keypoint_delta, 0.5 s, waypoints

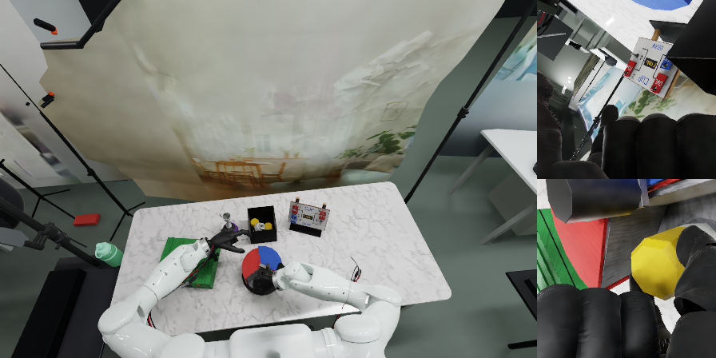R -69 1203 369, -6 94 34, 99 0 17, 42, tips -2 -109 204, -2 -166 202, -9 -122 125, 3 -126 100, 12 -120 79. L -133 1041 464, 90 29 -32, 33 -1 94, 62, tips -41 102 221, -32 175 205, -22 124 120, -8 125 110, 5 126 101. Camera 1296, -2 78 62, 100 3 0

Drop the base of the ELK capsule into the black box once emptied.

R501442500511500502487500498 L502509486510465496505450489t500501500i500500500m500500500
